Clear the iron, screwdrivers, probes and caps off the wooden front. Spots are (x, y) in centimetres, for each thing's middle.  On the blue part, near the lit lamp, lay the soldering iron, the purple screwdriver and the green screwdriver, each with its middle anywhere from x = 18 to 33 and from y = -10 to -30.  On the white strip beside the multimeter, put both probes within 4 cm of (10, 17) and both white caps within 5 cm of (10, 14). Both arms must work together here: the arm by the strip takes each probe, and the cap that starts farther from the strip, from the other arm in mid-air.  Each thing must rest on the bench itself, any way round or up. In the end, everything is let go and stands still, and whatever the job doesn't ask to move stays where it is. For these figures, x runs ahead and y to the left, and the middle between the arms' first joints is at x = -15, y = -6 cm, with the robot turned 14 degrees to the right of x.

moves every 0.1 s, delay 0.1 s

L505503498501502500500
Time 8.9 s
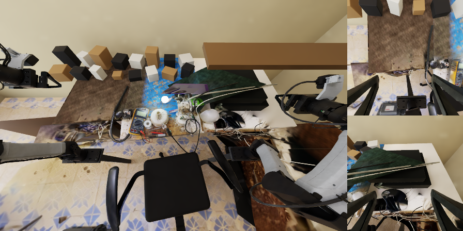C563 R621584316498554584600500503098 L353589331500590543600499502098

L510506497501504500500
L518507494503507501500
L523505493505508501500
L528507489506510501492
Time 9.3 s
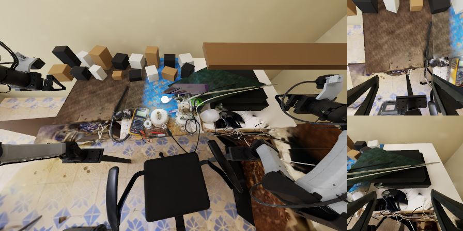C563 R621584316498554584600500503098 L357592330502591542600499498098

L531510489506511502492
L535513487505512502491
L536514487506512501495
L528511489505509501500
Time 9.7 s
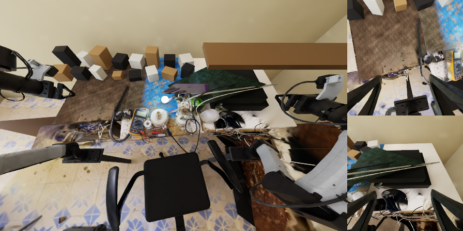C563 R621584316498554584600500503098 L370598326509588546598500480087

L527511489505509501494
L530512490505510501494
L530512489505510501500
L530513488505510501494
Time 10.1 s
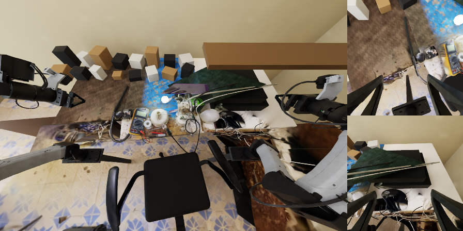C563 R621584316498554584600500503098 L380603322514587547595502468082

L531513488506510501494
L529513489506509501500
L529513490506509501494
L531513490506509501494
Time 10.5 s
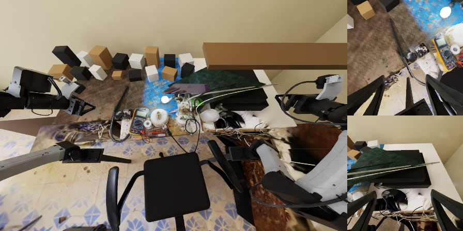C563 R621584316498554584600500503098 L391608318521585549589505454075

L529512490505509501500
L528513490505508501494
L529514490505509501494
L528514491505509501500
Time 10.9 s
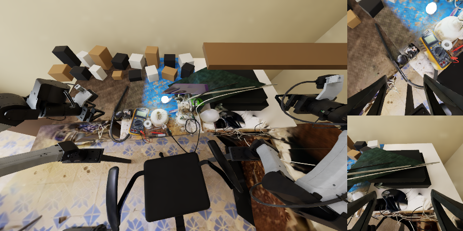C563 R621584316498554584600500503098 L403614314527583548581508441067

L529514491505509501494
L532516490505510501494
L530516490505509501500
L529516490505509502494
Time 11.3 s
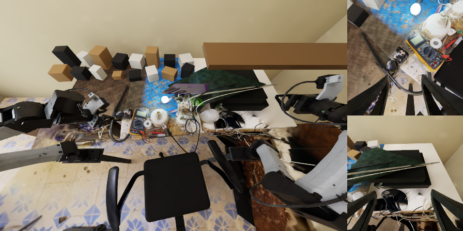C563 R621584316498554584600500503098 L414620310534581548571511431061

L531516490505510502494
L529515491505510502500
L529517490505511502494
L531517489506512502494
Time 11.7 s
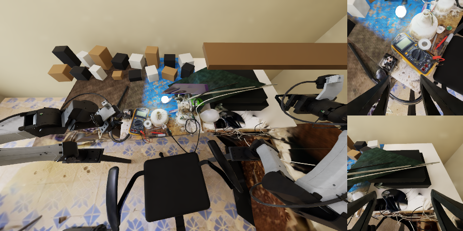C563 R621584316498554584600500503098 L425625306540579546562515423054

L529516489506512503500
L530517489506513503494
L532516489506513503494
L529516489506513503500
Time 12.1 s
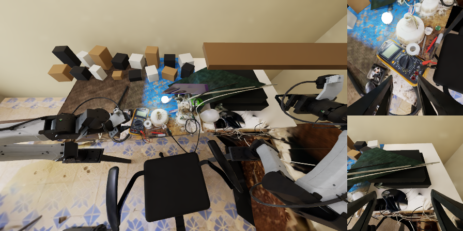C563 R621584316498554584600500503098 L436631302546577544550518416046

L531515488506513502494
L534512488506514501494
L535512488506514501500
L537511488506515501494
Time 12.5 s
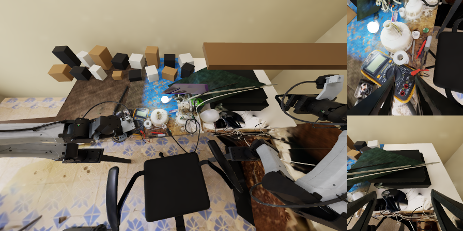C563 R621584316498554584600500503098 L447637298551576541538523410039

L541508487506516499494
L542505487505516499500
L544502486505516498494
L543501487505515497494
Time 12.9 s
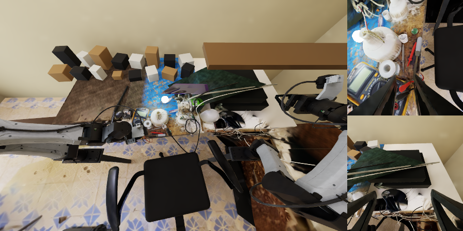C563 R621584316498554584600500503098 L458644294555575536523528407031

L539501487505514498500
L531499490504511498500
L528496491504510497500
L527494493503509496500
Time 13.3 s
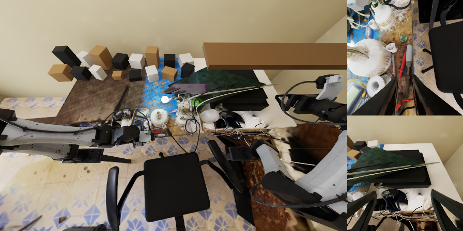C563 R621584316498554584600500503098 L466649291558575532512531406029

L526494493503508497500
L524494493503507497500
L522493493502507496500
L521492494502506496500
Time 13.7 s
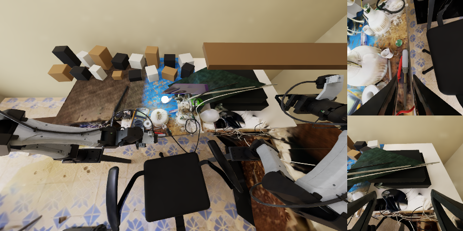C563 R621584316498554584600500503098 L469650290559575531508533406029

L520492495502506497500
L516491497502504497500
L512490498501502497500
L511489498501502496500
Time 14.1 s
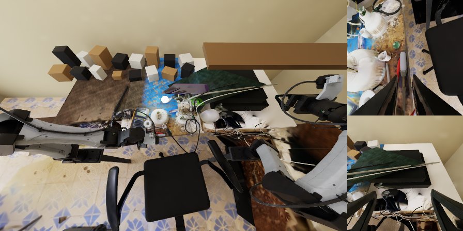C563 R621584316498554584600500503098 L471651290559575530505534406029

L511489498501502496500
L511489498501502496500
L511490498501502497500
L511490498501502497500
L511490498501501497500
L510491498501501497500
L510491498500501497500
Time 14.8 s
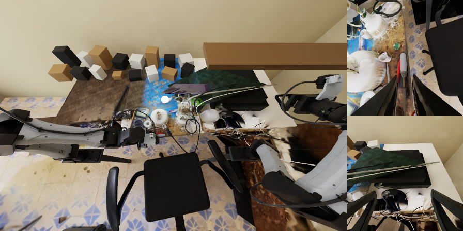C563 R621584316498554584600500503098 L471651289560574530504534406029

L509492499500501497500
L509492499500501497500
L509492499500501497500
L509492499500501497500
L509492499500501497500
L509492499500501497500
L509492499
L508493499
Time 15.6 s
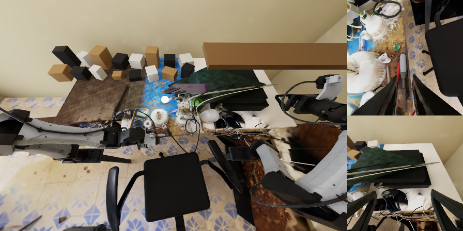C563 R621584316498554584600500503098 L472650289561574529504534406029

L505496499
L502499499
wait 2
L499511504501500501495
L497521508501499502495
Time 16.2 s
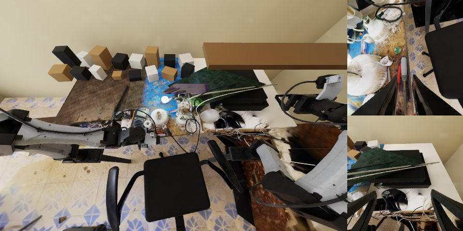C563 R621584316498554584600500503098 L474649289563572529505534406028

L493527509500499504500
L491529509500499505500
L491527509500499504500
L490526510499499505500
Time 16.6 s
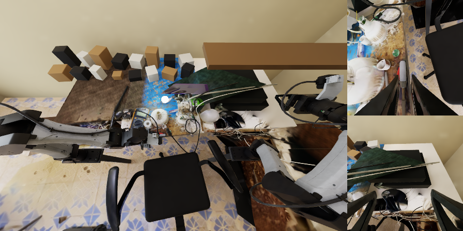C563 R621584316498554584600500503098 L476653290564571529504535406024

L489525509499499505500
L490522509499498504500
L491519508500498503500
L490518507500499504500
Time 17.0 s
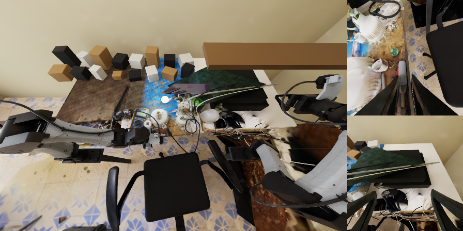C563 R621584316498554584600500503098 L477657292564571529504535406024

L491512506500499503500
L494506505
L494506504
L494506505
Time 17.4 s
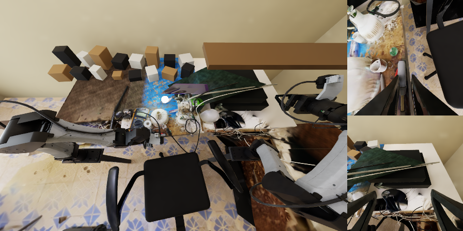C563 R621584316498554584600500503098 L477658292564571529504535406024

L494506505
L494505505
L494506505
L494506505
L494505505
L494506505
L494506505
L494505505
L494505505
L494505505
L494505505
L492500507499497501500
L491494508499496501500
L492499507499496501500
L495500505
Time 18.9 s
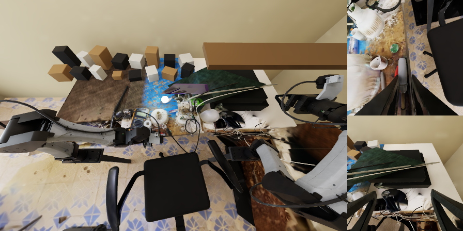C563 R621584316498554584600500503098 L476659293561573530504535406024

L496501505500497499500
L495504505
L493507505
L493508504
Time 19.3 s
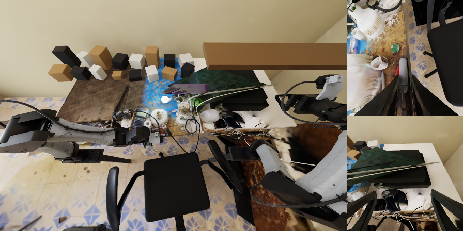C563 R621584316498554584600500503098 L476659293562572530505535406024

L494508501499499502500
L496506498499500501500
L496505499
L496505499
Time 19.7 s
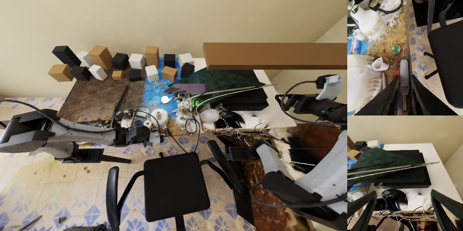C563 R621584316498554584600500503098 L477659294563572530505535406024

L496505499
L496505499
L496505499
L496505499
L496505499
L495505499
L495505499
L497503500
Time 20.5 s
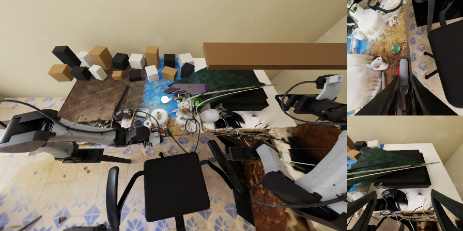C563 R621584316498554584600500503098 L476659293562572530505535406024

L498502500
L498501500
L498501500
L498502500
L498501500
L498501500
L498501500
L498502500
L498501500
hold
L499501500500499501476
L499501500500499501476
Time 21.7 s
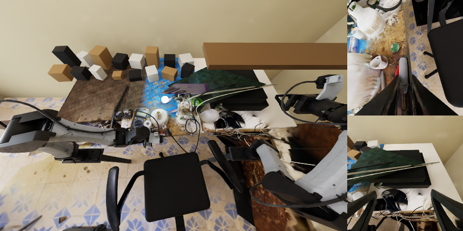C563 R621584316498554584600500503098 L476660293562572530505535406015

L499501500500500500486
L499501500500500500486
L499501500500500501486
L505488499500499499490
L512476498501499497490
L516468498501500496490
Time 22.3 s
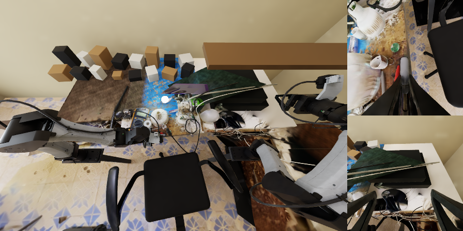C563 R621584316498554584600500503098 L476660293561573530505534406015

L519462498501500494490
L521453502502502490490
L523445507502502486490
L521437513502502486490
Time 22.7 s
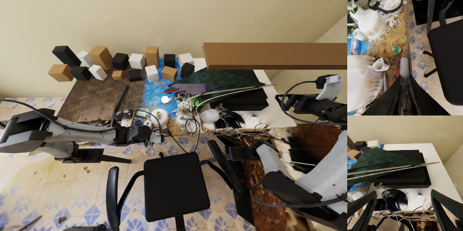C563 R621584316498554584600500503098 L478657294561573530505534406016

L519434518502501487490
L512430531501499488490
L506428539501497489490
L500430545500496490490
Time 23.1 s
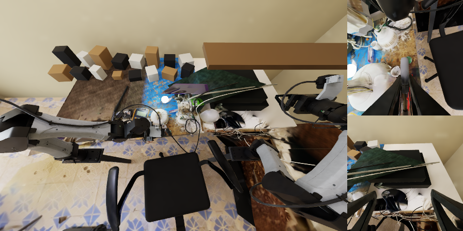C563 R621584316498554584600500503098 L480645299565570529508532406016

L497432546500496490490
L496444545500496491490
L496455543500497492490
L497464534500498494490
